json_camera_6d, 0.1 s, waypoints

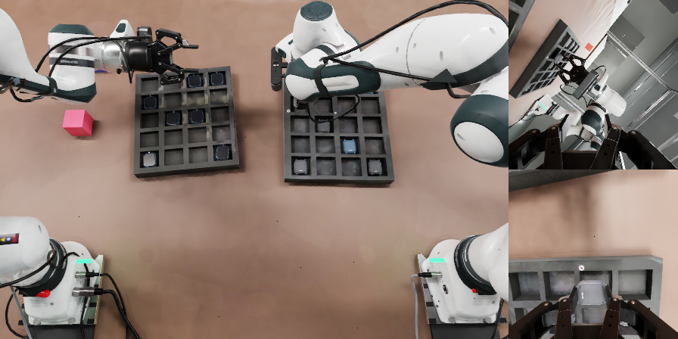R 138 -210 1096, 1 37 93, 3 -93 37, 45. L -152 -286 934, 100 5 -3, 3 -87 -50, 57. Camera 1028, -1 -34 -94
{"right": {"position": [0.138, -0.210, 1.096], "rotation": [-1.000, -0.024, 0.019, 0.029, -0.928, 0.372], "gripper": 0.045}, "left": {"position": [-0.152, -0.286, 0.934], "rotation": [0.053, -0.497, 0.866, 0.031, -0.866, -0.499], "gripper": 0.057}}

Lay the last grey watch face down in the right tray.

{"right": {"position": [0.138, -0.216, 1.093], "rotation": [-1.000, -0.011, 0.020, 0.017, -0.938, 0.347], "gripper": 0.005}, "left": {"position": [-0.152, -0.287, 0.937], "rotation": [0.050, -0.496, 0.867, 0.025, -0.867, -0.497], "gripper": 0.057}}
